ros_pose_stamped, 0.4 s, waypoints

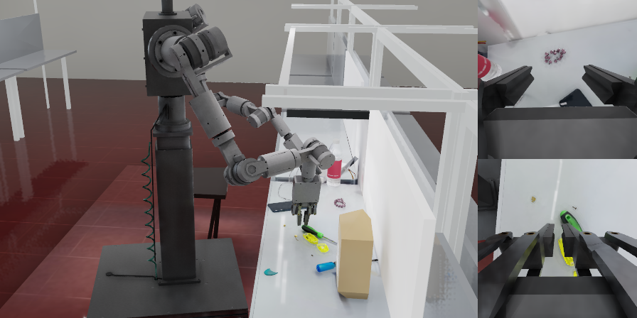R 501 -275 60, 3 32 -95, 100 -8 1, 12. L 629 -5 113, 55 -26 -79, -43 -90 0, 74. Base. Camera 48 -1973 936, 12 93 -34, 99 -13 0
right_pose: {position: {x: 0.5010, y: -0.2753, z: 0.0604}, orientation: {x: -0.724, y: -0.670, z: -0.124, w: 0.110}}
right_gripper: {position: 0.0116}
left_pose: {position: {x: 0.6286, y: -0.0045, z: 0.1130}, orientation: {x: 0.922, y: -0.210, z: 0.316, w: 0.072}}
left_gripper: {position: 0.0742}
base: {forward: 0.0000, left: 0.0000, turn_left: 0.000}

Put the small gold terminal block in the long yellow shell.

right_pose: {position: {x: 0.4585, y: -0.1979, z: 0.0542}, orientation: {x: -0.841, y: -0.494, z: -0.192, w: 0.108}}
right_gripper: {position: 0.0201}
left_pose: {position: {x: 0.6286, y: -0.0046, z: 0.1130}, orientation: {x: 0.922, y: -0.210, z: 0.316, w: 0.072}}
